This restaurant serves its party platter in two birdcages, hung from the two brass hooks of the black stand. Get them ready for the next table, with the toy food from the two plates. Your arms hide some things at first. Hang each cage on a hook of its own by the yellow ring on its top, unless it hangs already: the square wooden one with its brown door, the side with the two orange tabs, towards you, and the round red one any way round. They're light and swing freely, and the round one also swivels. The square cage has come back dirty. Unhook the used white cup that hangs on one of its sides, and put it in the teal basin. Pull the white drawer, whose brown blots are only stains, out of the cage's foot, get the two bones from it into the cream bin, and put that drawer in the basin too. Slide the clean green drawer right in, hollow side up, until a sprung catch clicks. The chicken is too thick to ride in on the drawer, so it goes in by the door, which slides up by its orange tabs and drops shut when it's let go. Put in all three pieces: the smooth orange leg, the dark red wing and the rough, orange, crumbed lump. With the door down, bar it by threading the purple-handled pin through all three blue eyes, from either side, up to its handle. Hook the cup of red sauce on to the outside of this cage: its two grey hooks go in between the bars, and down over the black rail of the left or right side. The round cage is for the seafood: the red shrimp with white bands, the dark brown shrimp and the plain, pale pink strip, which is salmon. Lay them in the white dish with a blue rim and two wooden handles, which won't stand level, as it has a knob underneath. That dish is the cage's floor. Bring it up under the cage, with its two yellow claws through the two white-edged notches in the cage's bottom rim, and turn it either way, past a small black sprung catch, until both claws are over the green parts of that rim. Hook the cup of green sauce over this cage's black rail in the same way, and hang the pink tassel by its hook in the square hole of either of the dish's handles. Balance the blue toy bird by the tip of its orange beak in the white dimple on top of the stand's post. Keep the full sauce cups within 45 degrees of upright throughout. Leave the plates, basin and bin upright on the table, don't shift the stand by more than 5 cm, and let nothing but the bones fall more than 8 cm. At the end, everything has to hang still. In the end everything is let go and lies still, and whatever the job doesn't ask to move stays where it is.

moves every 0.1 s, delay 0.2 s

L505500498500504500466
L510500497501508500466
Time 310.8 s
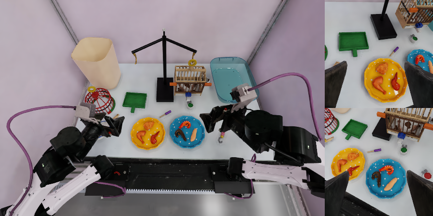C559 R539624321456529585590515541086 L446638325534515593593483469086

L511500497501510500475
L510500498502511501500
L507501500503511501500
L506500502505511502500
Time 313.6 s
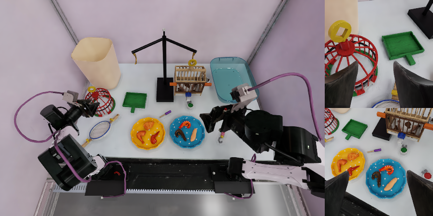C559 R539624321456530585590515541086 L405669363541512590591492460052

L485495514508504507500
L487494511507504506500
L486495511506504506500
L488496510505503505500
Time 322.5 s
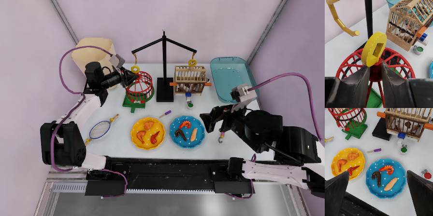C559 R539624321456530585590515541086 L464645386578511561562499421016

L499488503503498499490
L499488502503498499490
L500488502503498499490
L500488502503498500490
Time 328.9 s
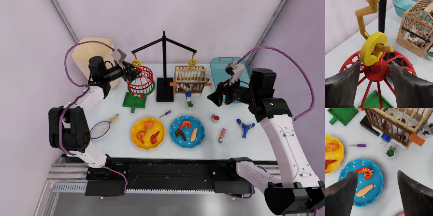C559 R550643354440544567578515560058 L463647397579508561562501421045

R507504523511483499500 L492492488
R513510530510483499500 L489490486
R513506526509487499500 L491488486500500501500
R510500526512486499500 L489486483499499501500
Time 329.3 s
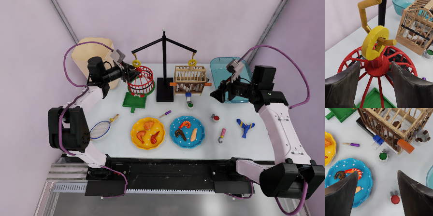C559 R555649362434543562572512569058 L462648397579509561561499421045

R509495527514484499500 L486485481499498501500
R513498534514484499500 L481485478498497501500
R510498526511487500500 L485487482499497501500
R506503524509487500500 L482489478497495502500
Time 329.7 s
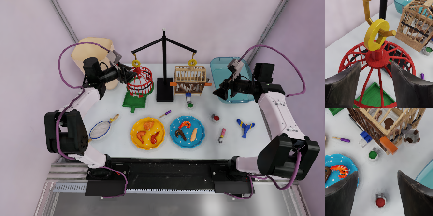C559 R560655371429542557565508575058 L458647394577511562563498422045

R503503524508485501500 L479493473495492503500
R503500525508486501500 L478495473494491503500
R501505524506487501500 L474495469494488504500
R496506518504487502500 L472497467493485504500
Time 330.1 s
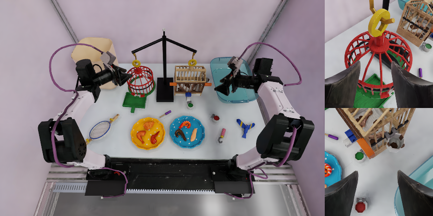C559 R564660380425541552558502581058 L452645388574514566567497426045

R492500514505488502500 L474503468492485504500
R490499514504488503500 L472503466491484504500
R488500511503489503500 L471503465491483505500
R488497510503490504500 L473506468491484505500
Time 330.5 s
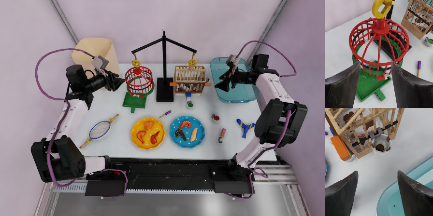C559 R566665388423542547552499586058 L444644380565519573575495434045

R486497509502490504500 L472507465491483505500
R485496507502491504500 L471507463490483505500
R486494506502492505500 L473509466490484505500
R487493503502493505500 L472507464490484505500
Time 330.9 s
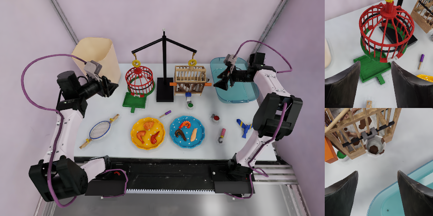C559 R565668392421543543547497588058 L436644371553526581584495446045

R488493501501493505500 L472507462490483505500
R489491501501494505500 L475508466491485504500
R489490500501495505500 L475504466492485505500
R489491497501495505500 L477503470493487505500
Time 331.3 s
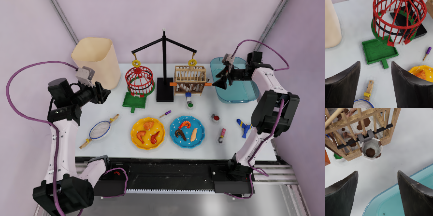C559 R565669395420543541544496590058 L428644361539533586592495460045

R489490496501495505500 L478502472494487504500
R490490497501496506500 L483498478496490504500
R490490497500496506500 L486494481498491504500
R491491498500496505500 L488492484499493504500
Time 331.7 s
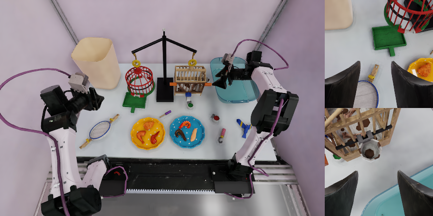C559 R564669395419543540543496590058 L422646354528539588596496472045

R494493498500497504500 L488490486499493504500
R497497498 L489488487500494504500
R499501498 L491488489501494504500
R500502499 L493489490501495503500
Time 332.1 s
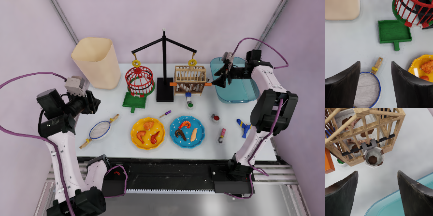C559 R562666395416539538540497592058 L418647350520543588598497479045

R501502500 L493489491501495503500
R501503500 L492488491501495503500
R501503500 L492488492502495503500
R502502500 L494487493502497503500
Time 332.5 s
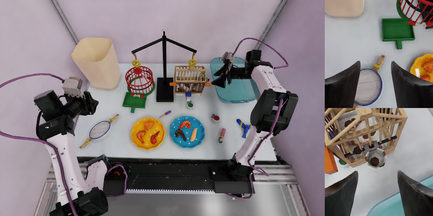C559 R561666394415538537539498592058 L416646348516543589599497483045

R501503500 L497488494502498503500
R501502500 L498489495502499503500
R501502500 L500489496502499503500
R501502500 L500489496502499503500
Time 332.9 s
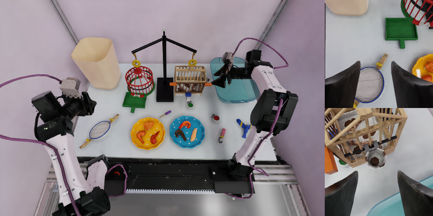C559 R561666394415538537539498592058 L414646347514544589599498486045

R501502500 L500490497502499502500
R501502500 L500493498
R501502500
R501502500
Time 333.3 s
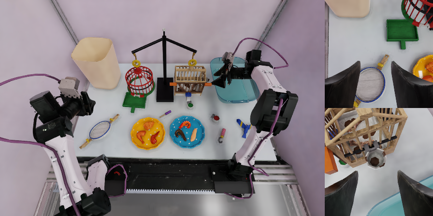C559 R561666394415538537539498592058 L414643346512542590599500486045

R501502500
R501502500
R501502500
R501502500
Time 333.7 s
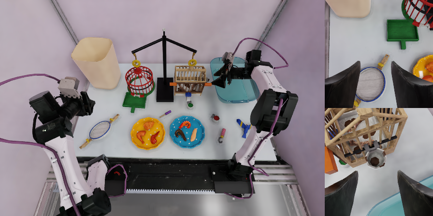C559 R561666394415538537539498592058 L414643346512542590599500487045

R501501501
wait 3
R499502502
R496504503501501501500
R491508504501501503500
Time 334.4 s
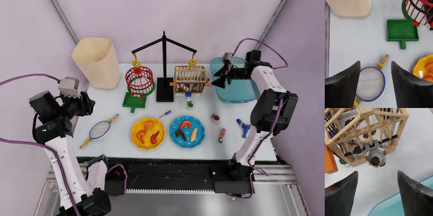C559 R561666394415538537539498592058 L414643346512542590599500487045

R487511504500501504500
R484506505501501504500
R485500507502500504500
R487497507503500504500
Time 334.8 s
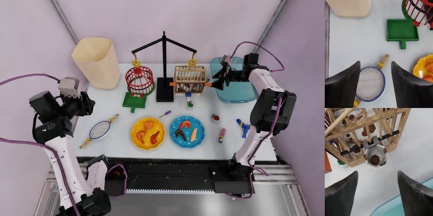C559 R561671394415538538540500591058 L414643346512543590599500487045

R489495506503500503500
R489497504502500503500
R489497502501500503500
R489497502
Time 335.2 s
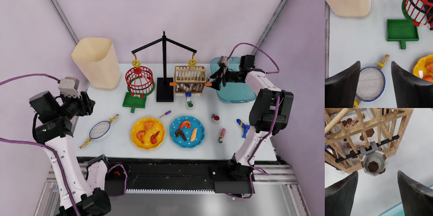C559 R558673396415536539541499591058 L414643346512543590599500487045

R490497502
R492496502
R494495501
R496496500
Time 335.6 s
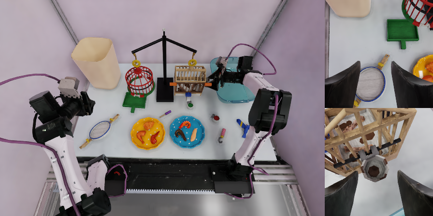C559 R555674397415534539542500591058 L414643346512543590599500487045

R496496499
R496496499
R496497499
R497497499
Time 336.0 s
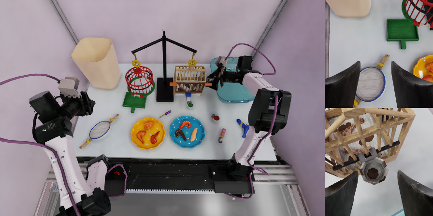C559 R555674398414534539542499591058 L414643346512543590599500487045

R497497499
R499497499
R499497499
R500497499
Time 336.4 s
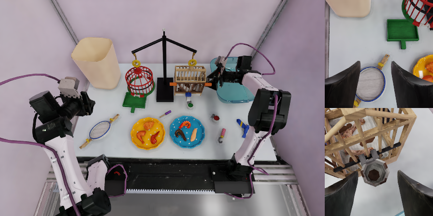C559 R554674397414534539541500591058 L414643346512543590599500487045

R500497499
R500497499
R500497499
R500497499
R500497499
R500496500
R500496500501499500460
R500496500501499500460
R500497500501499500460
R500496500501499500463
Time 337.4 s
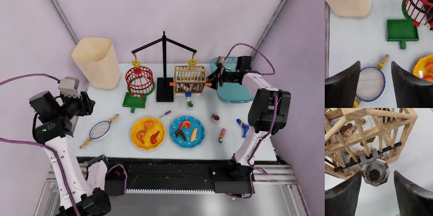C559 R554674397414534539541501591043 L414643346512542590599500487045

R500496500501499500463
R500496501501500500463
R500494501
R500492502
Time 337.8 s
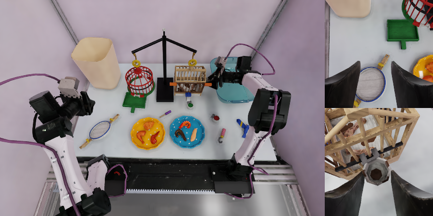C559 R554674397414534538541501591038 L414643346512542590599500487045

R500488502
R500484502
R504482502
R507481502
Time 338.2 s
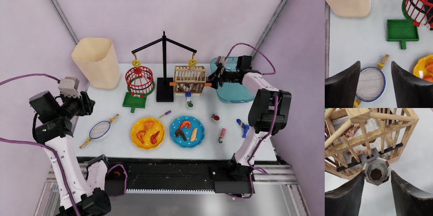C559 R554673397414534538541500591038 L414643346512542590599500487045

R512485501
R514489499
R514495498
R515499498
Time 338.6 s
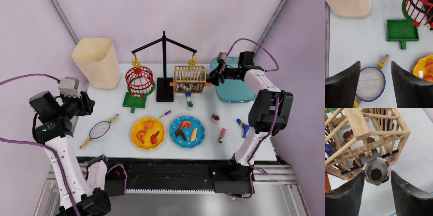C559 R555667397414533538540499592038 L414643346512542590599500487045

R513502499
R512502500
R513503501
R511506501
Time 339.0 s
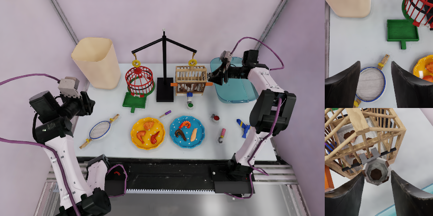C559 R558665397414534539541498591038 L414643346512542590599500487045

R510509501497500502490
R510511501497500502490
R508512502496500502490
R507512503496501502490
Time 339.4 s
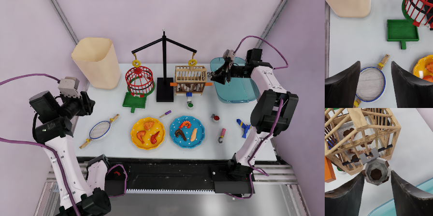C559 R561663396414533539541497591038 L414643346512542590599500487045

R505513503496501502490
R504514503496500502490
R504514503496500502490
R504514503496500502490
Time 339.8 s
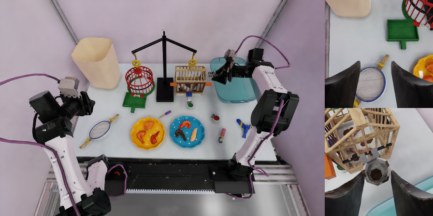C559 R562662396414533539541496591038 L414643346512542590599500487045

R504513503497501501490
R502508501
R501501500
R500500500
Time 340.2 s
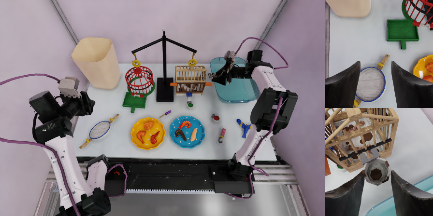C559 R563666397414533538541500591038 L414643346512542590599500487045

hold
R504500508501504500490
R508499515501507499490
R516502524500513499490
R523506529499517498490
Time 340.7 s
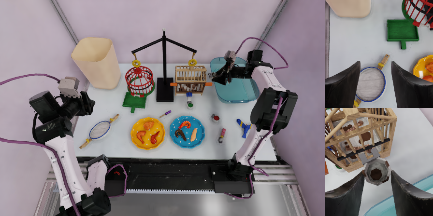C559 R563665398414533540542499591038 L414643346512542590599500487045

R531513535498522497490
R537517539497526497490
R531517533497522497490
R532520535496523497490
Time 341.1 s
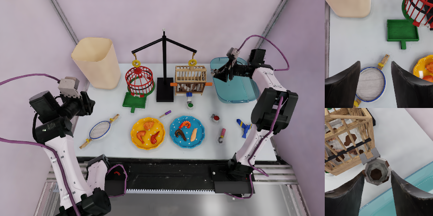C559 R568665405419532550552498585038 L414643346512542590599500487045

R534521536496524497490
R531518532496522497490
R535518535496524497490
R538516538497526497490
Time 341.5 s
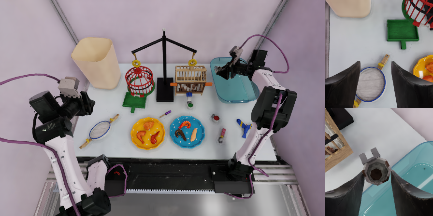C559 R575670413429534562566500575038 L414643346512542590599500487045

R534510535499524497490
R537508538500525496490
R539504541500526496490
R536500538502524495490
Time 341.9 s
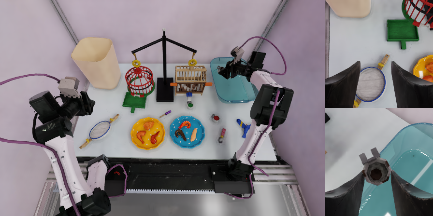C559 R582677420441538571578504563038 L414643346512542590599500487045

R538503540501525495490
R538507540500527496490
R532503536501523496490
R532503538502523496490
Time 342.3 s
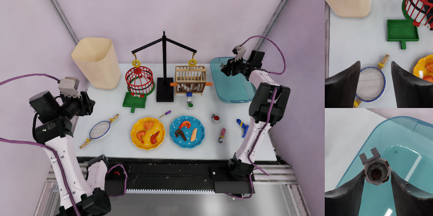C559 R589680428455541579588504548038 L414643346512542590599500487045

R534502539503523496490
R530496535504520496490
R528500534505519496490
R525504531505517496490
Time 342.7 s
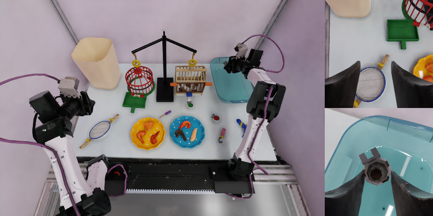C559 R597684437469543585594503533038 L414643346512542590599500487045

R521511531506515496490
R517518528506513496490
R511524519505510497490
R508521515505508497490
